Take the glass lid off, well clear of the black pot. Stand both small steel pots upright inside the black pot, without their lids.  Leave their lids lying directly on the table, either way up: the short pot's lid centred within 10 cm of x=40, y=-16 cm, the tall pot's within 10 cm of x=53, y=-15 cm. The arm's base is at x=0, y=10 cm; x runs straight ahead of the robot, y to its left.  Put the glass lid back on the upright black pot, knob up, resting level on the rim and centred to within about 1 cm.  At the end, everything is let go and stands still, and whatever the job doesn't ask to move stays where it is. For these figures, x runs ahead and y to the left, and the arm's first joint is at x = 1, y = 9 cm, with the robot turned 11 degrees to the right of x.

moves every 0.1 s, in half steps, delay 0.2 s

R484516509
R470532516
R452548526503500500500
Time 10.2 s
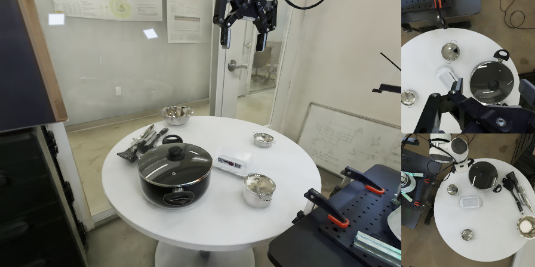C527 R523514370498599487410493458087e621429310

R439560531504500499500
R431564537506500498500
R427564539506500498500
R426562540506502498500
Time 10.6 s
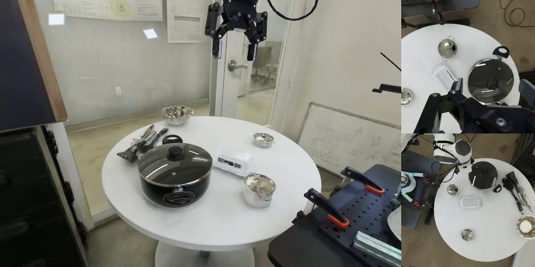C527 R518521373498599488410493457087e617428314

R426560540
R426558540506502498500
R426558540
R426560540
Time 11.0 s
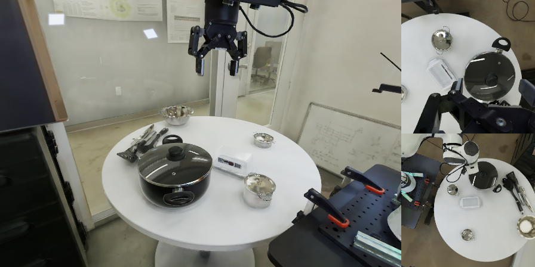C527 R508532378499600491410495457087e607429324

R424560539504502499500
R424564539
R426564538506502498500
R428568536
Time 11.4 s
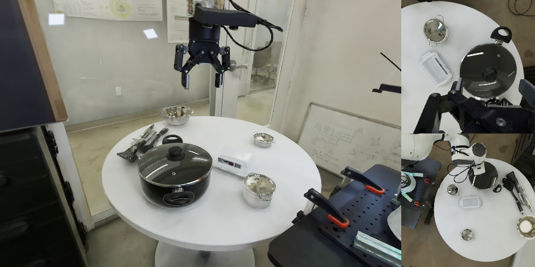C527 R499541383499600493410496457087e598432334

R431570534506502501500
R434574532506502501500
R439576531
R445578529506502498500
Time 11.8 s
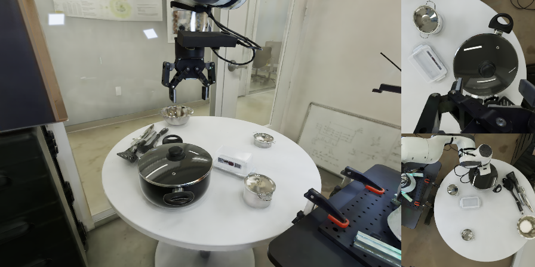C527 R491552387500600495410497457087e589438342

R448580530507502500500
R461558525
R469554522
R475546520
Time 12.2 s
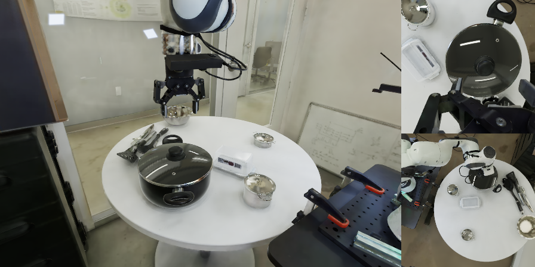C527 R485563390500600497410499456087e582443348

R478540518
R482538515506502501500
R483534514506502501500
R486530512
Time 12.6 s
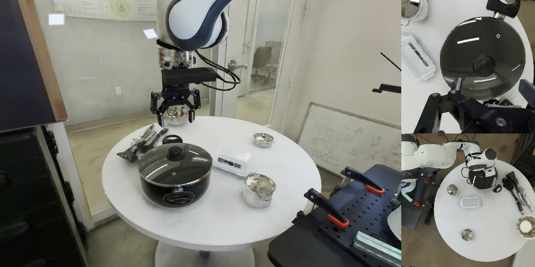C527 R483570391500600497410499457087e579447351

R489524513
R489516513
R491514511
R491514511506502498500
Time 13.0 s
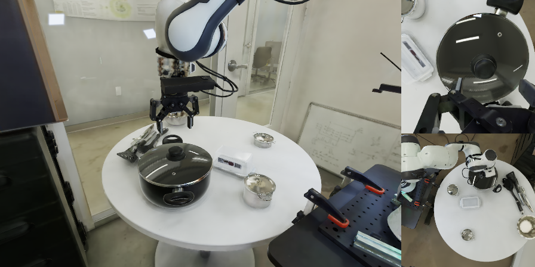C527 R482574391500600497410499457087e577449352

R493516510
R493516510
R493510510
R493506510
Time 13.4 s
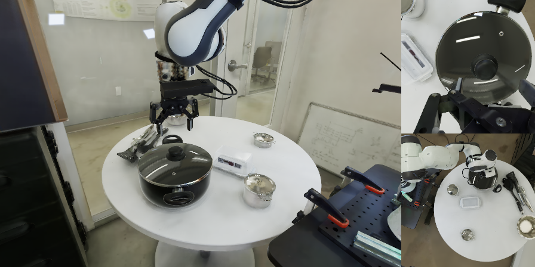C527 R482577392501600498410500457087e576450353

R494502512
R494500512
R493498510
R493500510
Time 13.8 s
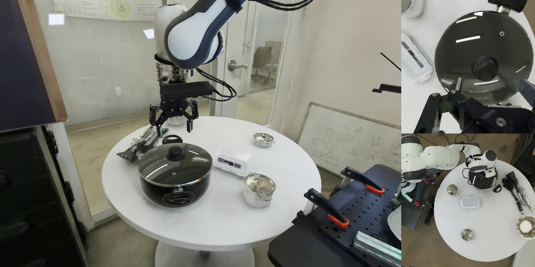C527 R482578392501600498410500457087e575451353

R493500507
R496500505
hold
hold
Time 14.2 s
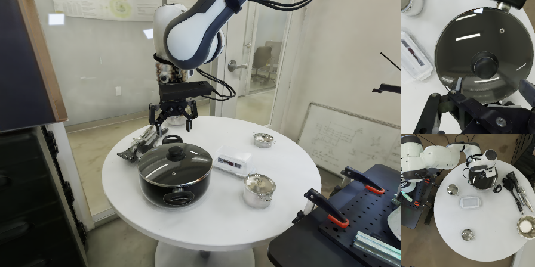C527 R481577393501600500410501457087e575451353

hold
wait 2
R504522495500498500485
R507542490500498500485
R507540490500500500488
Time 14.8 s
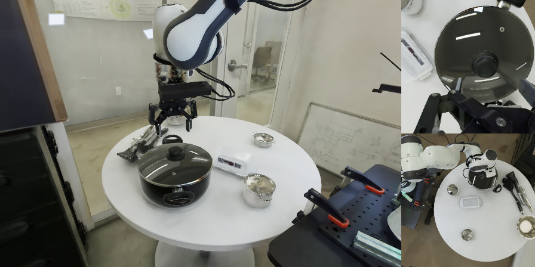C527 R481577393501600500410501457086e574451353

R509546491
R510544493
R509540496
R509528496
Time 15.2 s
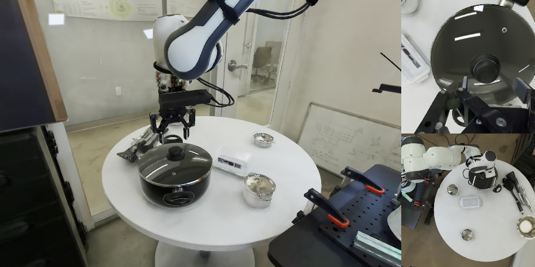C527 R481584392501600500410501457072e572454355

R508522494
R508518494
R507518495
R507518495
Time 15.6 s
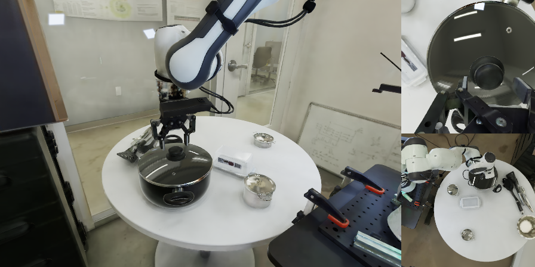C527 R481589392501600500410501457072e570456356

R508514497
R508514497
R508516497
R505514497
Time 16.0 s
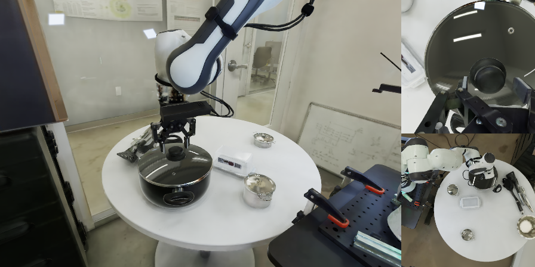C527 R481591392501600500410501457072e570457356

R505510497
R505504497
R505500497
R505498497
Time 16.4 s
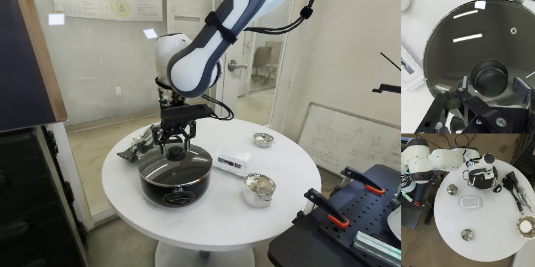C527 R481593392501600500410501457072e569458356

R506498498
R506498498
R506498498
R506498498
R505498497
R503498498
R503496498
R502496499
R503496500
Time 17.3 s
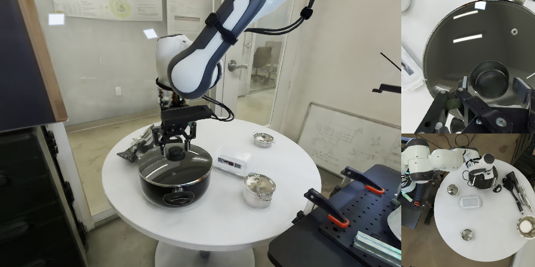C527 R482593392501600500410501457072e569458356

R503496500500500500460
R503496500500500500460
R502496499500500500460
R502498499500500500460
R500500500500500500460
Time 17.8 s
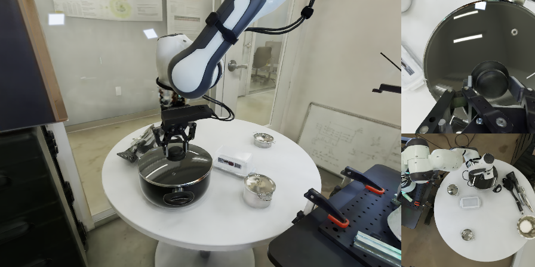C527 R482593392500600500410501457049e569457356

R500500500500500500460
R500500500500500500460
R500500500500500500460
hold
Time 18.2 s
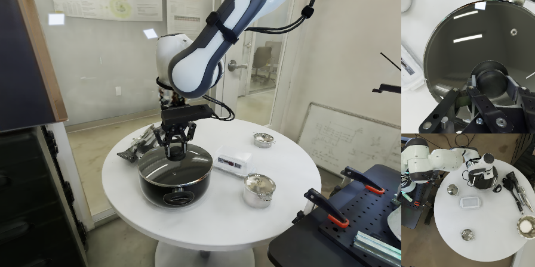C527 R482593392500600500410501457048e570457356

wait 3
R500484500
R500468500
R500450500
R500432500
R500420500
R502418496
R503434493
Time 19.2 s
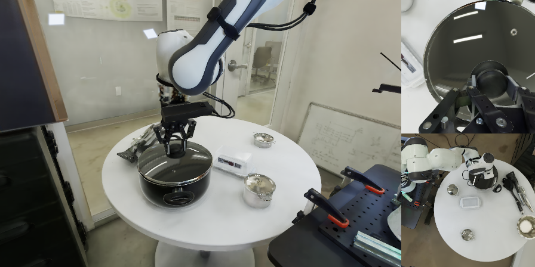C527 R481588393500600502410501457048e571455355

R502454489
R502470489494500499490
R502480489493498500490
R497482490493498500490
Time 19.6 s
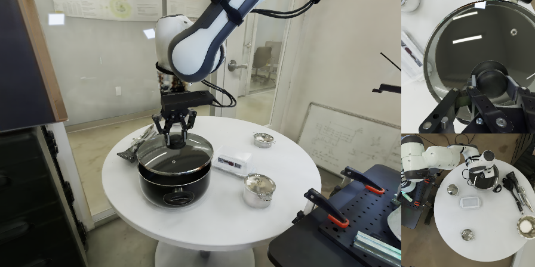C527 R482583393500600503410501457048e573452353

R498482494494498499490
R499484498
R497488502
R495494503
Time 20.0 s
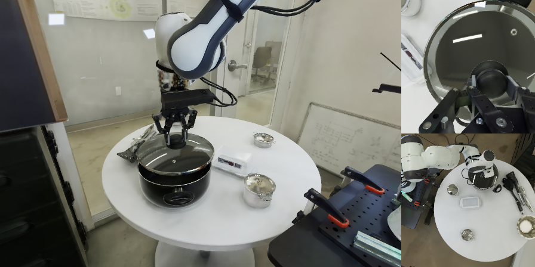C527 R482581392500600501409501457048e574451353

R495500503
R494504502
R494504502
R494504502
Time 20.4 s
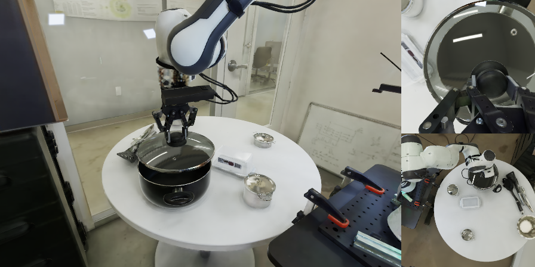C527 R482580392500600500410500457048e574451353

R494504502
R496506501
R496506501
R496506501
R496506501
R497504500
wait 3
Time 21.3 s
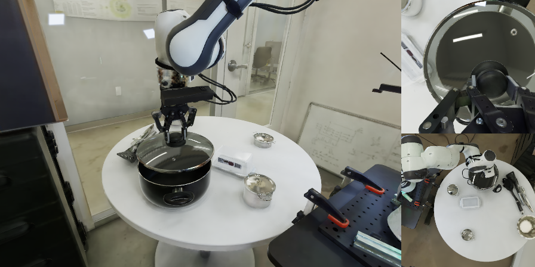C527 R482580392500600500410500457048e574451353

hold
R511500522
R521500544
R532502570
R542504588
R545504595
R544506594
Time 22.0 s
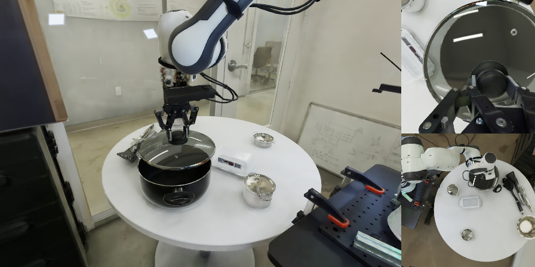C527 R484580397500600500410500457048e575451355

R542506590
R540506587
R538506586
R538506586
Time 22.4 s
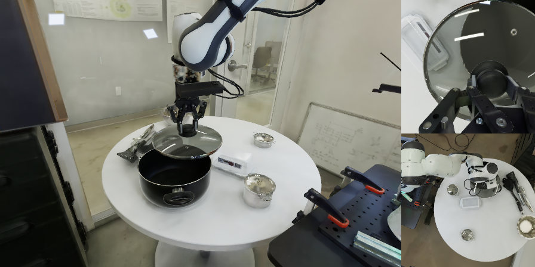C527 R491580411500600500410500457048e577453359

R540506587
R540506587
R539506590
R539506590
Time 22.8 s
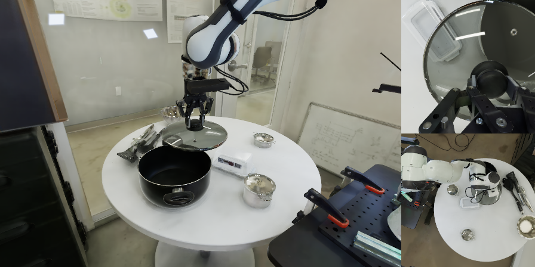C527 R498581425500600500410500457048e579455364

R539506590
R539506590
R539508590
R537508591
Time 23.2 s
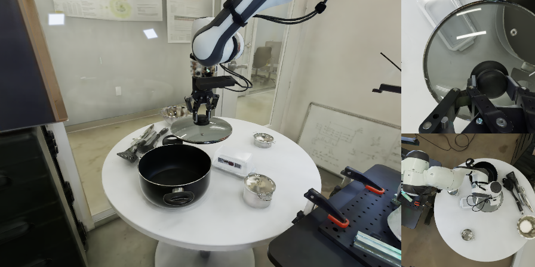C527 R503581437500600500410500457048e581457368

R537510591
R537510591
R537514591
R537516591
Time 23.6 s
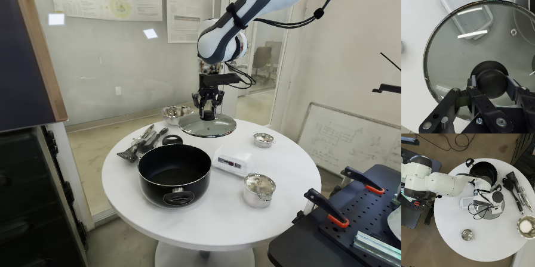C527 R509581450500600500410500457048e582461373

R537524591
R537530591
R535544588
R533554585
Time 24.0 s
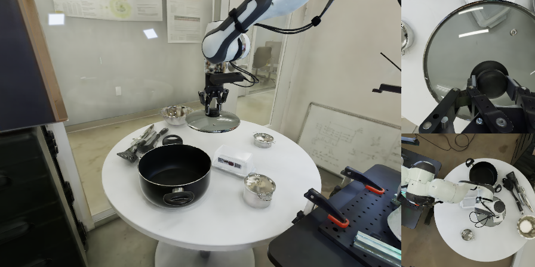C527 R516583464500600500410500457048e584468379

R526568575
R523578567
R515590553
R513596542
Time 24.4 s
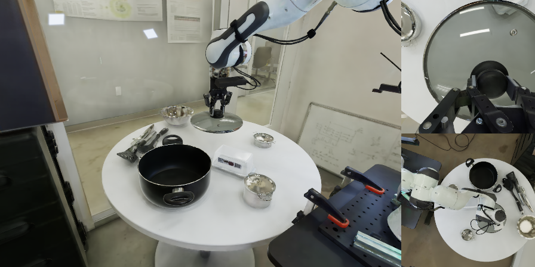C527 R520590473500600500410500457048e584476384

R506596530
R502588523
R501564522
R498552521
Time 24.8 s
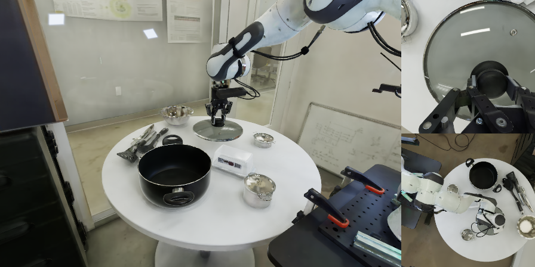C527 R523604477501600498410500457048e583487388

R498542521507500503490
R498538518507500503490
R500530517506498501490
R499530516506498501490
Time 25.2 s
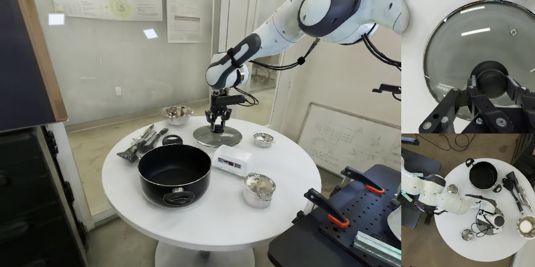C527 R522610477501600497409499457048e582493390

R499528516506498501490
R500528514506500501490
R500528514506500501490
R499528513507500500490
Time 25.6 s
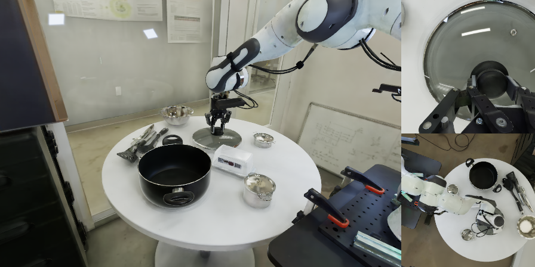C527 R522614478500600497410499457048e582496390

R499528513507498500490
R499522513507498500490
R500516514507500500490
R503512515507500500490
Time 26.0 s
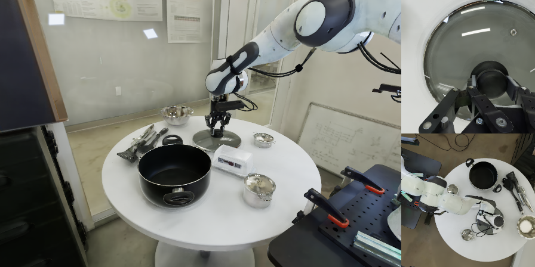C527 R522617477500600497410499457048e582498390

R503510515507500500490
R504510512507500500490
R504510512507500500490
R504508509
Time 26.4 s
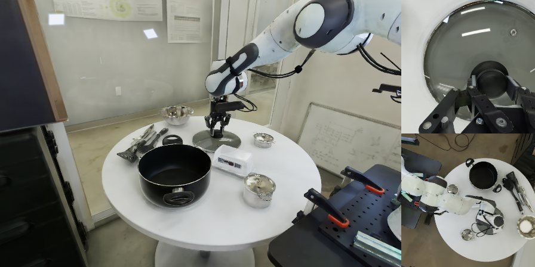C527 R522617478500600498410499457048e581499390

R502506503
hold
hold
hold
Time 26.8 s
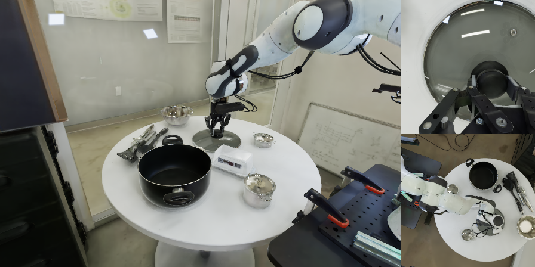C527 R522618480500600500410501457048e581499390

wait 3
R502502496
R502502496
R502502496
R502502496
R502502496498500501523
R502502496498500501523
R502502496497500500523
R502500496499500498515
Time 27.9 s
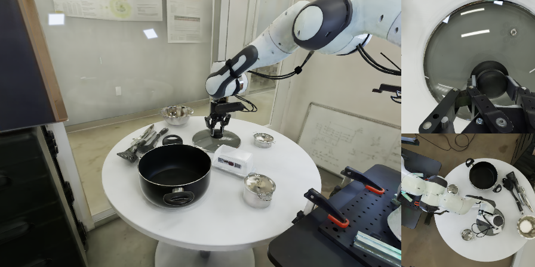C527 R522618480500600501410500457055e581499390

R503476498499498498506
R503452498
R521434495
R539422490
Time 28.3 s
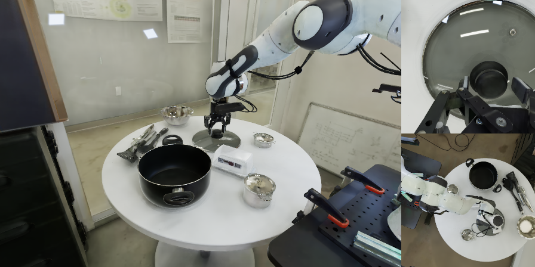C527 R522617480500600501410500457070e581497390

R564430484
R584444480
R594460477
R598474475
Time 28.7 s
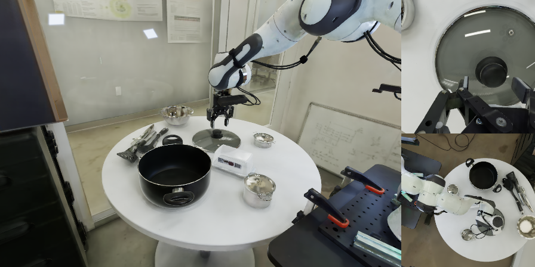C527 R528607480500600501409501458070e584489389

R596482474
R595486475
R591488477
R590488478
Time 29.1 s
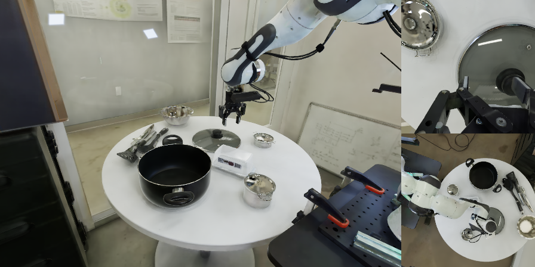C527 R542605479501600500409501459070e591479389

R588488479
R587488480
R585488482
R583490483
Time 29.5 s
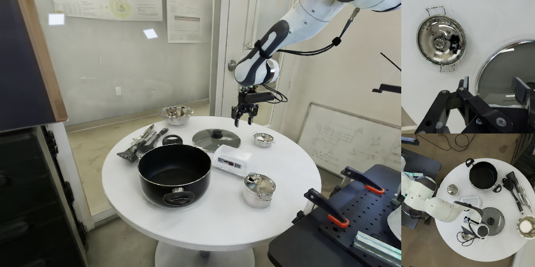C527 R555605477501600500409501459070e596473388

R555490488
R549490490
R540490494501494502500
R535490495501494502500
